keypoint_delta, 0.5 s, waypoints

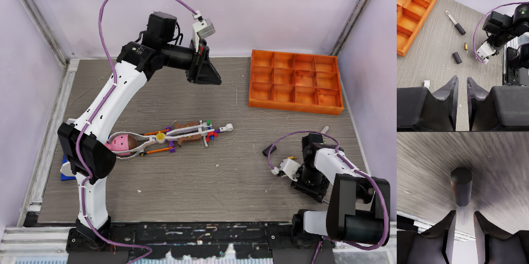R 379 949 293, 19 98 -10, 52 -1 85, 24. L 42 631 527, 95 32 3, 16 -37 -92, 11. Camera 962, -1 87 49, 100 2 0

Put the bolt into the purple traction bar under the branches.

R501500500511500521485500479 L500499500500503505501499497
